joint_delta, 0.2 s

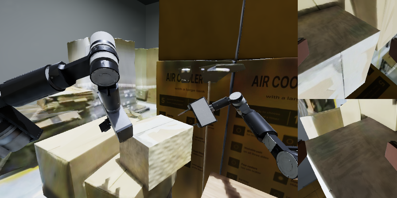R joints -9 86 91 -28 51 86 41, 877 -188 316, 32 77 -56, -45 -39 -80, 74. L joints -29 96 -18 -75 110 -109 -18, 590 113 393, 68 8 -73, 60 52 61, 74. Torso joints 491. Base. Camera 111 0 623, 97 1 -23, 1 -100 0

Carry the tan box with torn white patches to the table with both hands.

R440503493428507504515500 B500500500
